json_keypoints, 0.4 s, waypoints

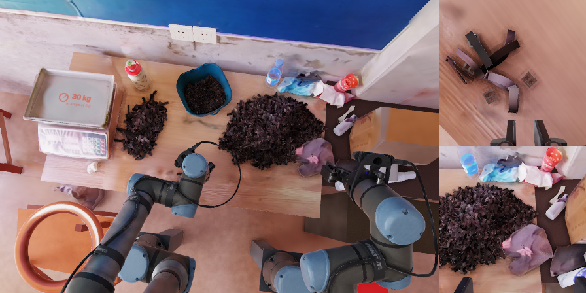R 372 -329 425, 49 -1 -87, -1 -100 0, 87. L 323 90 64, 0 0 -100, 78 -63 0, 19. Camera 210 3 1254, 21 3 -98, 13 -99 0
{"right": {"points": [313.8, -328.5, 529.5, 372.6, -275.5, 424.5, 372.1, -383.0, 425.0]}, "left": {"points": [323.9, 90.8, 183.8, 338.9, 77.9, 63.8, 308.1, 102.6, 63.8]}}

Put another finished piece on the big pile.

{"left": {"points": [318.2, 99.4, 134.8, 333.8, 86.7, 14.9, 302.3, 110.8, 14.8]}}
